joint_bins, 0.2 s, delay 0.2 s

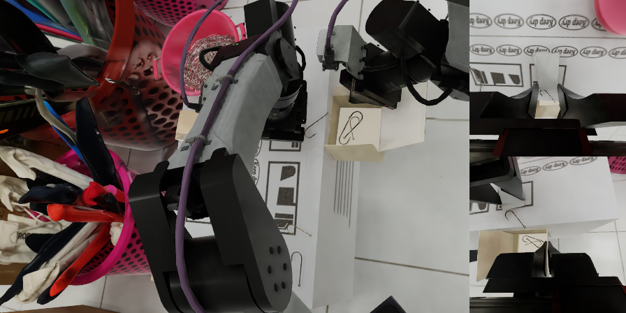R joints 18 110 21 55 -24 -8, 311 -49 -27, 59 63 -51, 68 -73 -11, 2. L joints -34 115 77 -49 -27 -80, 334 55 23, 30 35 -89, 74 -68 -2, 42. Camera 0 5 697, 46 20 -86, -55 -70 -46

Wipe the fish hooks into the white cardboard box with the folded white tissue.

128 128 128 128 128 128 1 121 128 128 127 129 123 0
